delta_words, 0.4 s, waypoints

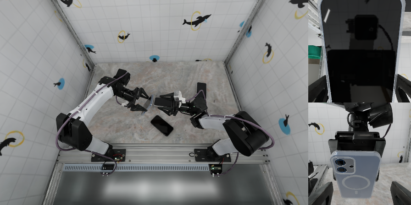R 12 616 352, -98 -14 16, 17 1 99, 66. L -66 639 356, 79 59 -15, 17 3 99, 75. Camera 852, -3 87 49, 100 4 0

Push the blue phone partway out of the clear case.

R left 23 up 11 away 8 tipnear 1 cw 2 tipright 2 open 1 L right 1 up 8 near 3 tipright 1 close 40
